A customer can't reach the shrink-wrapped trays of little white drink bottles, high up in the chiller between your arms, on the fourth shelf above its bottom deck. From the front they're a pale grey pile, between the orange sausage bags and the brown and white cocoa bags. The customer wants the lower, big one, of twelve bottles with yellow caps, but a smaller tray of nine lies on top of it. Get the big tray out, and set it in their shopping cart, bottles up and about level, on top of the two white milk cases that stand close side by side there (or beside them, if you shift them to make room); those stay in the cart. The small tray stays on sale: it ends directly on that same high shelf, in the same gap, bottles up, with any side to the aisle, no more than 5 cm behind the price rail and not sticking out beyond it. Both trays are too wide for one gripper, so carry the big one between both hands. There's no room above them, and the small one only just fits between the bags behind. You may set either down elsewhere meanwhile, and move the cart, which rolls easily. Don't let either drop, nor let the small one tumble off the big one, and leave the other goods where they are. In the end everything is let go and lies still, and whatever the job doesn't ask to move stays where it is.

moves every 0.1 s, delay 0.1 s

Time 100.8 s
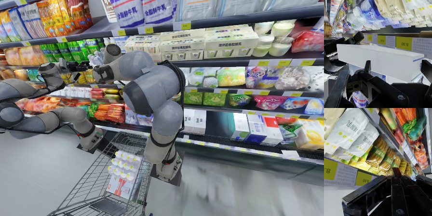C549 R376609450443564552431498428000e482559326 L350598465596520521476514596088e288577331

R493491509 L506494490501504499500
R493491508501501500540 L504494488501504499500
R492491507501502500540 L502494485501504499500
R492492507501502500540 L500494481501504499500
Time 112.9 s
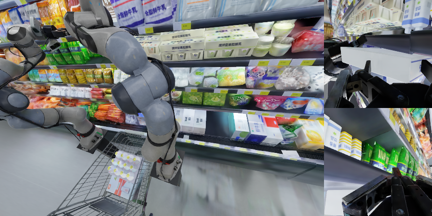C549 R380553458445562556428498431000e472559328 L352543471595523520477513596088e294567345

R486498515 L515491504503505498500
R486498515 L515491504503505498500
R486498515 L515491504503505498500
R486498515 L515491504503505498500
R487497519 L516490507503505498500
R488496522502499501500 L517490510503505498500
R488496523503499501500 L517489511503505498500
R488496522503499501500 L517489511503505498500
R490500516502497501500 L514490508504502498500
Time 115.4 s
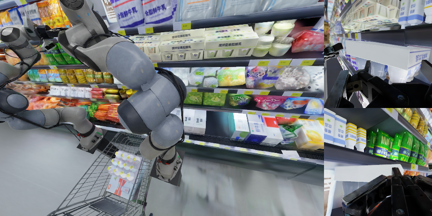C549 R381541441452547574416500446000e480559310 L346540469595521523474512596088e294568343

R493505506508518507500 L493500500
R492506509508518507500 L493501501
R491506511508517507500 L493501501
R490504512508517507500 L494501501
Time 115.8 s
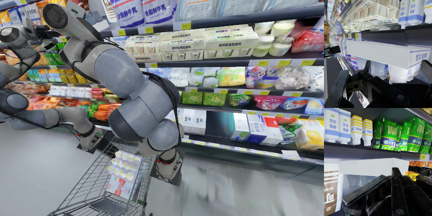C549 R377539441464537586408498462000e474560305 L345540469595521523474512596088e294568342

R491504513507516507500 L496500500
R494503513505512505500
R496500513505510505500
R498497513504509504500
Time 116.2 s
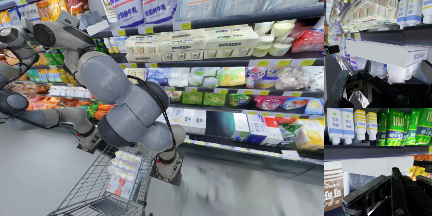C549 R373540441475528593403494476000e466560303 L343539469595521524473512596088e294569342

R499497514504510504500
R499498513503509503500
R498499513503509504500
R497499514503508504500
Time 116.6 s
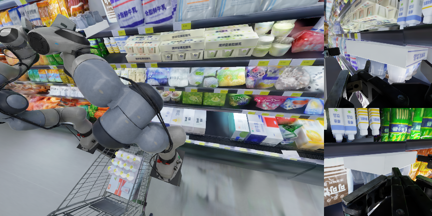C549 R371539442482522596402492484000e462561302 L343540469595521524473512596088e294569342

R499500514502506503500
R501501514500504502500
R503501514
R504501514
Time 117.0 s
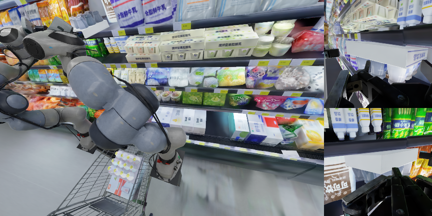C549 R370538442487519597401491489000e459561302 L343540469595521524473511596088e294569342

R503502514
R502503514
R501504512
R500503509
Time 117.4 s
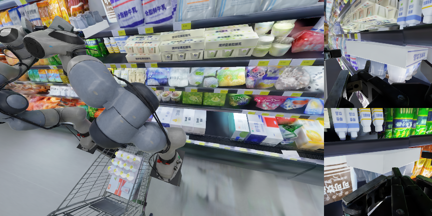C549 R371538443488519597401490490000e459561303 L343540469595521524473511596088e294569342

R500501504
hold
R501498497
R501499496
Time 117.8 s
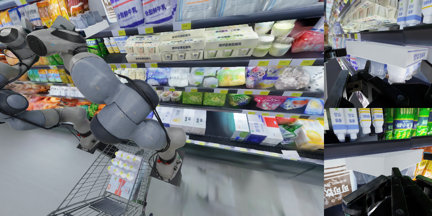C549 R370539446488520597401489490000e459560306 L343540469595521524473511596088e294569342

R501500496
R501501497
R501501497
R502501497
R502501497
R502501497
R503501498
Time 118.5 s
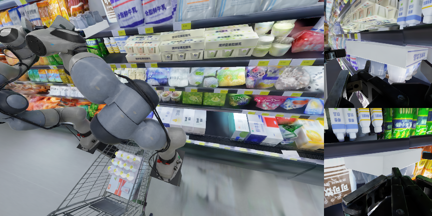C549 R370538446487520597401489489000e459560306 L343540469595521524473511596088e294569342

R503501498
R503501499
R503501499
R503501499
R502501499
hold
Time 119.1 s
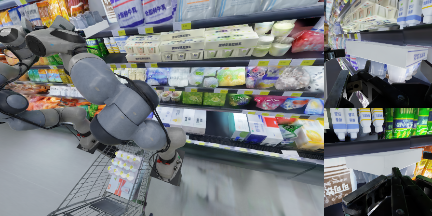C549 R371538445488520597401490490000e459561305 L343540469595521524473511596088e294569342

hold
hold
hold
hold
R500502505500499500540 L503501502
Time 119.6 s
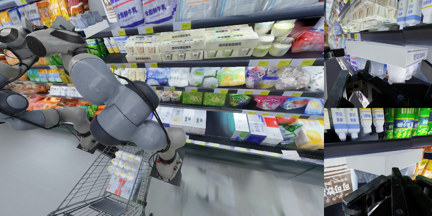C549 R371539445488520597401490490000e459561305 L343540469595521524473511596088e294569342

R502503508500499500540 L505502504500499500500
R503504512500499500540 L508502505
R503505515501498501540 L509503505
R503506518501498500540 L509502505500499500500
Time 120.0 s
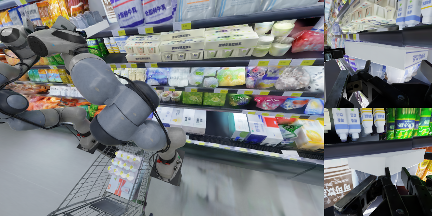C549 R372539446489520597401490491033e459561305 L345540470594522525472511595088e294569342

R503506521501498500540 L509501505
R502505522501498501536 L510500506500499499500
R500504522501497501524 L510500506
R498503523500497501511 L511500507
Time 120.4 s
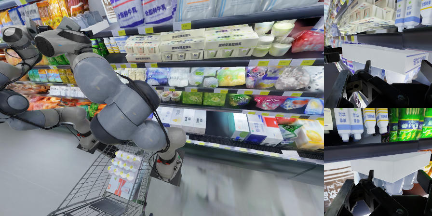C549 R375541449489520597401490490082e460560305 L348542471594523527471510595088e294569342

R498503523 L511499508
R497502523 L511498509
R496500523 L512497510500500497500
R492498521 L511496507500500497500
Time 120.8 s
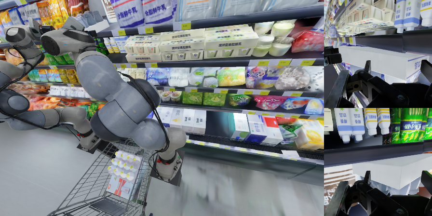C549 R377543453488520597401490490088e460560307 L350543473593524527469510595088e295568342

R489497519 L511495504500501497500
R486495518 L510495501500501497500
R484494518501498502500 L510495500500501496500
R483494517501498502500 L510494498500501496500
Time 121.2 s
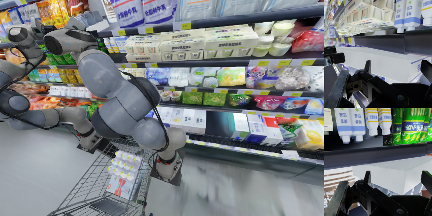C549 R377544455488520597401491490088e460560309 L353543473593524528469510595088e296568342

R483495516501497502500 L510495496500502496500
R482496514500496502500 L511494492500503497500
R482496512500496502500 L513494488500505497500
R480496510500495502500 L517494484500506497500
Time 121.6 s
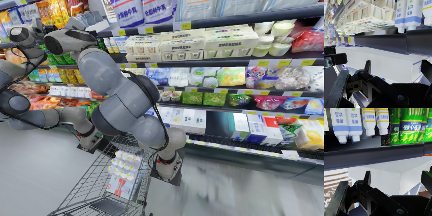C549 R374544457487520597401491489088e459560311 L354543473593524528469510595088e296568342

R478496510500494502500 L519493481500507497500
R481496509500492502500 L519493479499505497500
R483496510500490502500 L519493478499503497500
R484495509500487502500 L520494476499500497500
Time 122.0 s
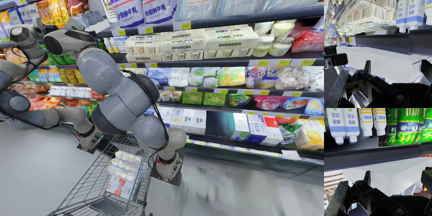C549 R373544457485520597401490487088e459560312 L356543473593523527470510595088e296568342

R486496508500484502500 L521494473499496497500
R487496506500482501500 L522494469499494497500
R487496504501481501500 L522494466499493497500
R486496502501481500500 L522494464499493497500
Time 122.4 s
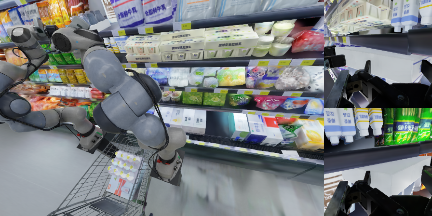C549 R374544459476520595403489478088e461559313 L356543474590523536462509592088e298570339

R485496500501481500500 L523494464499493497500
R483496499501482500500 L524494465499494497500
R482496499502482500500 L524495466499494497500e511527468
R480496499502482500500 L524495468499494496500
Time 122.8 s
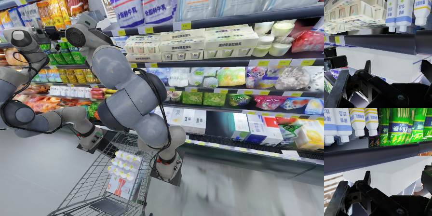C549 R377544459465520591407489466088e465559313 L357543472585524547450508586088e302576331

R479496499502482500500 L524495469499493496500
R478496500502482500500 L524495470499493497500
R477497501503483500500 L523496472499493497500
R473497500503487500500 L521496474499497497500
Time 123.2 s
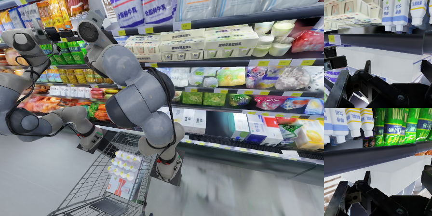C549 R381543459453521586412488455088e472558315 L359543469579523557440509580088e306581325

R470497500503491500500 L519496476499500497500
R468497499503493500500 L518496478498503497500
R468497498503494500500 L518496479498505497500
R468497498503494500500 L519496480498505497500
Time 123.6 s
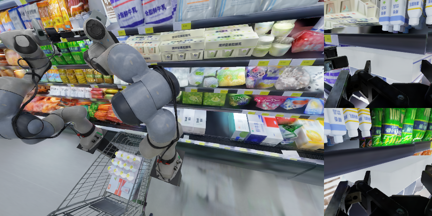C549 R382543460449521583414488451088e475558317 L360543468576523561436508576088e309584322

R468497498503494500500 L519496480498505497500
R468497498503495500500 L519496480498505497500
R468497498503495499500 L519496480498505497500
R468497498503495499500 L519496480498505497500
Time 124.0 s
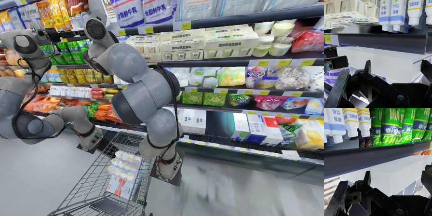C549 R382543460449521583414488450088e475558317 L360543468576523561436508576088e309584322

R468497498503495499500 L519496480498505497500
R470495501503496500500 L517495484498505497500
R472494504502496500500 L515493487497505497500
R474492507502497500500 L513491491496505497500
R477490510501498500500 L511490495496505497500
R478489515500498500500 L512490500495505498500
R479489520499499501500 L513489505494505498500
R480490523498499501500 L514489510493505499500
R480491525 L515490514493505499500
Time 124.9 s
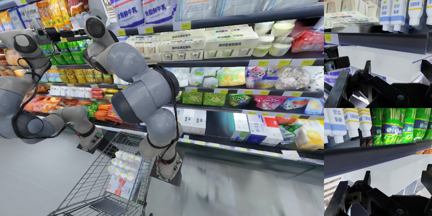C549 R382543461449522583414486451088e475558318 L360542468576523561436510576088e309583323

R480492527 L515490517494505499500
R480493527500497499500 L516491519495505499500
R480494528500497499500 L516492520495504499500
R480495528501497498500 L516492521496504499500
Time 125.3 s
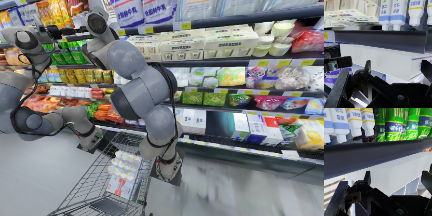C549 R384542467450523583414483453088e473558322 L361542473577525559437512577088e309579327

R480496528501497498500 L517493522497504499500
R480496528501497498500 L517493523498503499500
R480497528501498498500 L517492524498503499500
R480497528501498498500 L517492524499503499500
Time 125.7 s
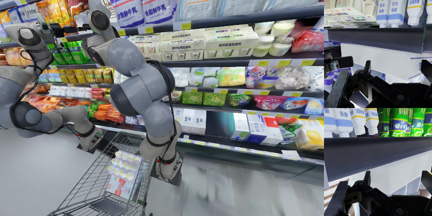C549 R385541473450523583414483453088e472558326 L363542478577526559437514576088e309575332

R480497527501497498500 L517492524499504499500
R479497526502497498500 L517492524499504499500
R479497520502497498500 L514492518499504498500
R479498514501498498500 L511492513499503498500
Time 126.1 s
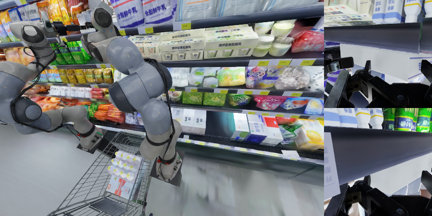C549 R387541479450524583413483453088e469559329 L364542484576527559437514576088e310572336

R485497509 L500493510500501498500
R492499506500499498500 L491494508500499498500
R496498499 L484493503
R500497492 L479492498e494501498
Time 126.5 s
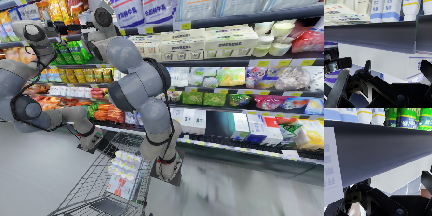C549 R387541480451524584413483453088e469559330 L364542486576528559436514576088e310571338

R498496477502499498500 L477491482501500498500e492508486
R496497463503499498500 L477492467502501498500
R493499451503499498500 L480494452503502499500
R491501447503499498500 L482497445503502499500
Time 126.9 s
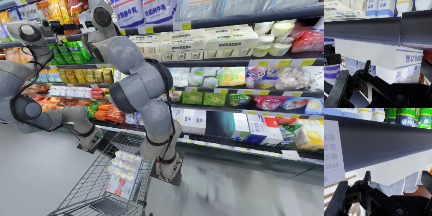C549 R388539476451523584413485453088e471559327 L358540485575526561435514575088e309572336

R492503455503499498500 L486500450503502499500
R494503462503499498500 L487503455
R495504470503500498500 L489504462
R495503475502500498500 L490504467500502499500
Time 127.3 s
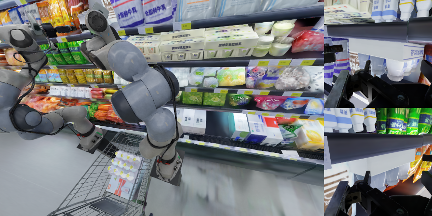C549 R386539463450521584413486452088e475558318 L353538473575523562435510575088e309579328

R495503479 L491503471
R495502483502500499500 L493502474
R495502489 L495502479499502498500
R495502491 L496502481498502498500
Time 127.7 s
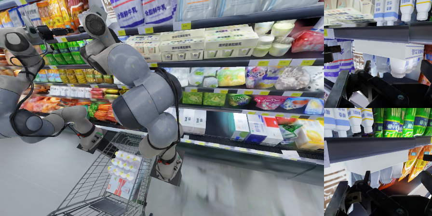C549 R386539457450521584414487451088e477559313 L351538468575522562435509575088e309583323

R495501491 L496502481498502498500
R494500490 L496502480498502498500
R494500489502500499500 L496501479498502498500
R495500489503501498500 L496501478498502498500
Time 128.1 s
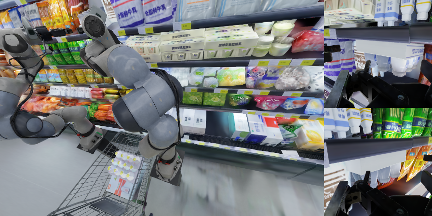C549 R385539454450520584414487451088e477559311 L350538466575521563435508575088e309584322

R496501492 L497502481498502498500e488510489
R496501495 L497502484498502498500e488508491
R496501497 L498502486498502498500
R496500499 L498502488498502498500
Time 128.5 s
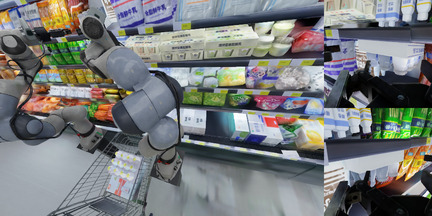C549 R385539452450520584413489452088e477559309 L350538464575521562435508576088e308586320

R495500500 L499501489498502498500
R495500500 L499501490498502498500
R495500500 L499501490498502498500
R497500500 L499501492
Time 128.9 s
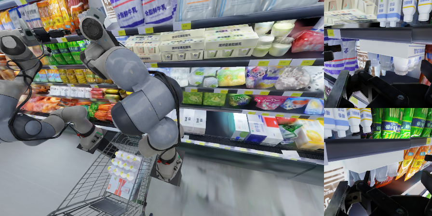C549 R385539452451519585413490452088e477559308 L349538462576521562436509576088e307586320

R498500501 L500501495
R499500502
R500500502
L500500502
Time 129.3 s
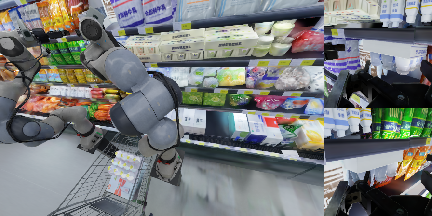C549 R384539452451519585413490452088e476559308 L349538460577521560437511577088e305587319

L500500502
L500500502
L500500502
L500500502
L500500502
L500500502
L500500502
L500500502
L500500502
L500500502
L500500502
L500500502
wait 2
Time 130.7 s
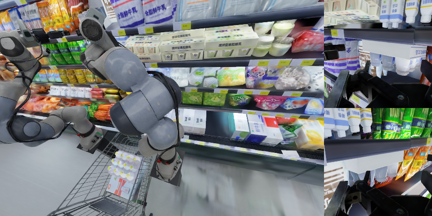C549 R385539452451519585413490452088e476559308 L349539460577521561437511577088e305587319

hold
hold
R499499500
hold
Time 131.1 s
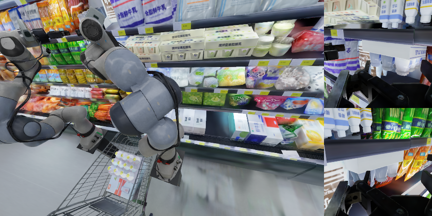C549 R385539452451519585413490452088e476559308 L349539461577521561436511576088e305587319

R499499500
hold
hold
hold
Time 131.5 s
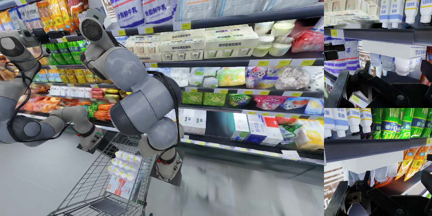C549 R384539452451519585413490452088e476559308 L349539461577521561436511576088e305587319

hold
hold
hold
hold
